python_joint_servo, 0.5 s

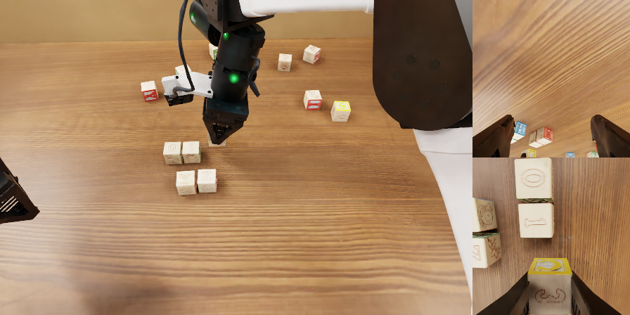R joints 32 135 112 -63 -14 -57, 375 37 51, -8 24 -97, 100 0 -8, 29. L joints 21 74 49 -61 13 -115, 214 292 110, 16 -19 -97, 70 71 -2, 62. Camera 10 9 442, 62 -1 -79, -2 -100 -1
right.servo_j([0.566, 2.351, 1.951, -1.105, -0.246, -0.998])
right.gripper.move(0.029)
left.servo_j([0.366, 1.297, 0.857, -1.057, 0.223, -2.006])
left.gripper.move(0.062)

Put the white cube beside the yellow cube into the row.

right.servo_j([0.564, 2.366, 1.923, -1.096, -0.267, -1.008])
right.gripper.move(0.018)
